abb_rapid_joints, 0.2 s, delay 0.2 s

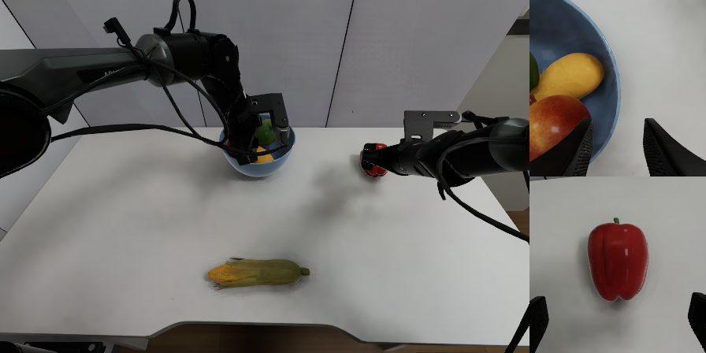R joints 7 100 -41 53 -16 -41, 408 -293 112, 70 -10 -71, -13 -99 1, 99. L joints -35 121 -102 -5 61 52, 393 24 153, 16 -20 -97, -98 -10 -14, 35. Camera -1 -20 523, 65 3 -76, 2 -100 -2
T_ROB_R: MoveAbsJ [7.1,100.0,-40.8,53.2,-16.3,-41.2], vmax, fine, tool0;
T_ROB_R: g_MoveTo 99.2;
T_ROB_L: MoveAbsJ [-35.0,121.1,-101.6,-5.3,60.8,52.3], vmax, fine, tool0;
T_ROB_L: g_MoveTo 35.3;

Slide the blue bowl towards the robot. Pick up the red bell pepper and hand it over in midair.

T_ROB_R: MoveAbsJ [6.2,104.3,-41.5,42.4,-18.2,-31.0], vmax, fine, tool0;
T_ROB_R: g_MoveTo 99.8;
T_ROB_L: MoveAbsJ [-35.5,123.8,-100.7,-5.3,56.9,52.1], vmax, fine, tool0;
T_ROB_L: g_MoveTo 34.1;
